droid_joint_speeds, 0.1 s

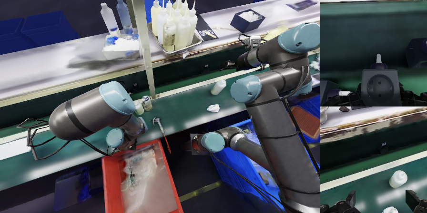R joints -72 -54 -111 -77 82 -165, 377 -359 424, 49 1 -87, 2 -100 1, 87. L joints -56 -87 -157 3 81 -166, 397 363 52, 47 14 -87, 30 -95 1, 58. Camera -67 4 873, 41 4 -91, 4 -100 -2

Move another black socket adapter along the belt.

[0.00, 0.00, 0.00, 0.00, 0.00, 0.00, 0.00, 0.42, 0.40, -0.08, -0.56, -0.60, 0.72, 0.79]
